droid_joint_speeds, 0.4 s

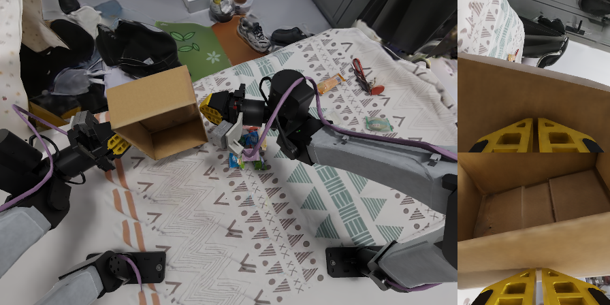R joints 37 114 65 40 -41 -81, 359 95 175, 20 97 -12, 27 6 96, 4. L joints 22 75 25 27 73 -83, 305 263 174, 61 -79 -12, 28 8 96, 4. Camera 138 48 551, 29 -1 -96, -2 -100 1

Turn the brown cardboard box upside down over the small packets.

[0.01, 0.16, -0.10, 0.28, 0.02, 0.02, 0.96, -0.01, 0.29, -0.17, 0.47, -0.01, -0.01, 0.96]
